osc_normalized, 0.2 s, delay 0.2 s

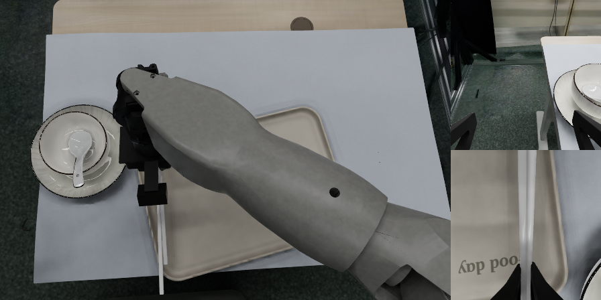R 509 -41 46, -26 0 -96, -3 100 1, 8. L 444 254 147, 93 -1 -36, -1 -100 -1, 89. Camera 392 -118 701, 21 -7 -98, -6 -100 6

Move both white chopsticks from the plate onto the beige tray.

[0.000, -0.009, -0.034, -0.010, 0.000, 0.065, 1.00, 0.000, 0.000, 0.000, 0.000, 0.000, 0.000, -0.98]
